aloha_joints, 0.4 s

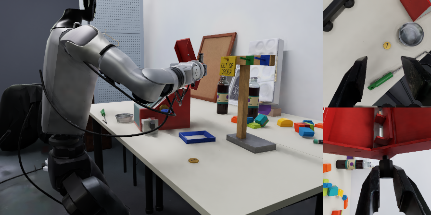R joints -50 -43 36 6 -32 -5 5, 425 -37 220, 76 65 0, 0 0 100, 17. L joints 14 74 45 -9 -14 47 -88, 207 330 152, 42 -39 -82, -65 -76 2, 48. Camera -95 -803 259, 42 89 -19, 91 -42 -1
[0.240, 1.291, 0.778, -0.151, -0.236, 0.827, -1.531, 0.58, -0.878, -0.752, 0.623, 0.097, -0.564, -0.096, 0.079, 0.21]

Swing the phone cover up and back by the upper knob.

[0.240, 1.291, 0.778, -0.151, -0.236, 0.827, -1.531, 0.59, -0.910, -0.727, 0.644, 0.216, -0.559, -0.151, 0.045, 0.16]
